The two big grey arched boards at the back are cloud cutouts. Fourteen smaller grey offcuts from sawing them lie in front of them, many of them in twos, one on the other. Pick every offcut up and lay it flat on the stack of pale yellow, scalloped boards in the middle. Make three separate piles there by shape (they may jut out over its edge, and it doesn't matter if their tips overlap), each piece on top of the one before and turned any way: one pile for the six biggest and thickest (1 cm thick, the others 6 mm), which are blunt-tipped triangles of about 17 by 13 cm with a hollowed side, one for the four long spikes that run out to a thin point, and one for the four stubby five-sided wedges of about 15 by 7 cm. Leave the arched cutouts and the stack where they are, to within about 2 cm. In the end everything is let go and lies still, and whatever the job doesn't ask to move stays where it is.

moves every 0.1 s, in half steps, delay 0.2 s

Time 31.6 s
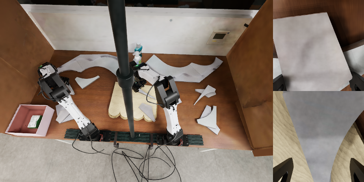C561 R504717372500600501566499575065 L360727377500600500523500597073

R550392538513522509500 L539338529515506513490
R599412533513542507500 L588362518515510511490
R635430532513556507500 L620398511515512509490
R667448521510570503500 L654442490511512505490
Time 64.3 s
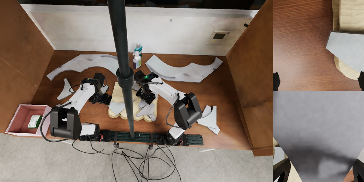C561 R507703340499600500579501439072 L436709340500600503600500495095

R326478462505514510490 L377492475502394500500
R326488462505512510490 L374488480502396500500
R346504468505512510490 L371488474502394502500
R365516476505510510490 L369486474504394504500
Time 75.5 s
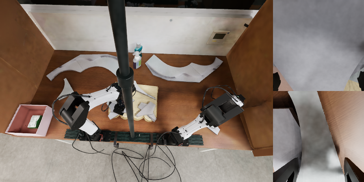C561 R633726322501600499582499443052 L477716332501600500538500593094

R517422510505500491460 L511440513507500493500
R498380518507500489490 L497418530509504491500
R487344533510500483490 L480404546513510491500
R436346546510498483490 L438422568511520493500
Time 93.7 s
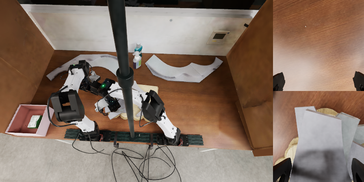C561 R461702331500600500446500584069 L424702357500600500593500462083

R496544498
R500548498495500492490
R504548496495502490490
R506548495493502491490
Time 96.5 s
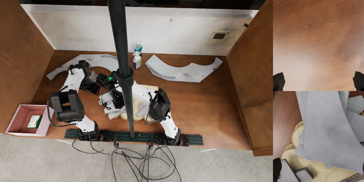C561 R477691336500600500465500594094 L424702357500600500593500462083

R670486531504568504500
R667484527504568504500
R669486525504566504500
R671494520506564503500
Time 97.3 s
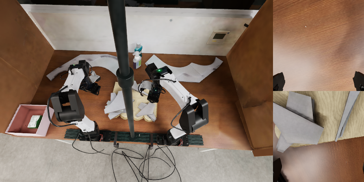C561 R531692344499600500535500594094 L424702357500600500593500462083

R548524494498514498500
R520514494
R512504497
R508500497
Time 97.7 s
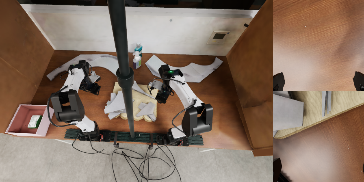C561 R544697344500600500551500586094 L424702357500600500593500462083

R508500497
R508500497
R508498497
R504496500
R502496500
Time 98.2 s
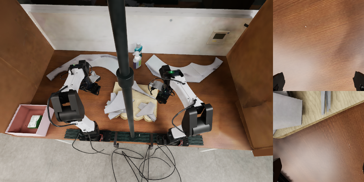C561 R544697344500600499552501586094 L424702357500600500593500462083

R502496500
R502496500
hold
hold
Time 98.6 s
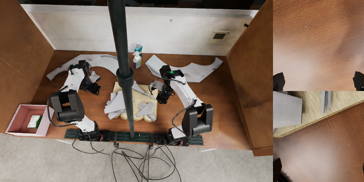C561 R544697344500600500551500586094 L424702357500600500593500462083

hold
hold
hold
hold
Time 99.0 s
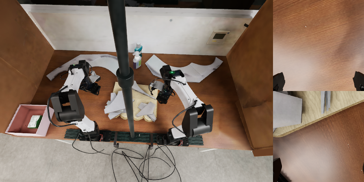C561 R544697344500600500551500586094 L424702357500600500593500462083

hold
hold
hold
hold
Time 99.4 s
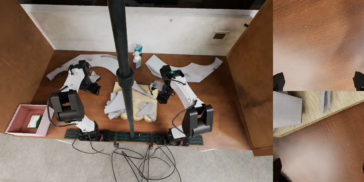C561 R544697344500600500551500586094 L424702357500600500593500462083

hold
hold
hold
hold
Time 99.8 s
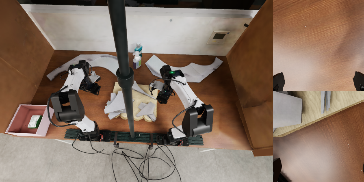C561 R544697344500600500551500586094 L424702357500600500593500462083

done
